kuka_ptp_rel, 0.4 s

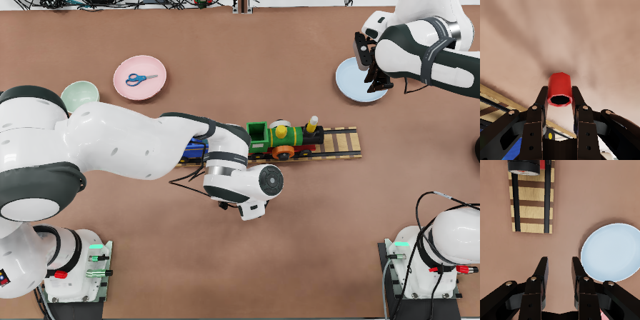R joints -1 -12 21 -135 5 124 -79, 444 -362 243, 0 -1 -100, 100 10 0, 31. L joints -57 27 -19 -121 30 125 21, 188 73 31, 19 36 -91, -88 48 1, 32. Camera -94 16 1035, 36 1 -93, -1 -100 -1

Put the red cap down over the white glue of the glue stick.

R: PTP_REL {A1 -0.08, A2 1.76, A3 -0.62, A4 1.02, A5 7.42, A6 0.60, A7 1.45}
R: GRIP(47.9)
L: PTP_REL {A1 1.23, A2 -3.59, A3 -1.21, A4 -0.57, A5 -2.27, A6 -1.98, A7 2.50}
L: GRIP(0.0)
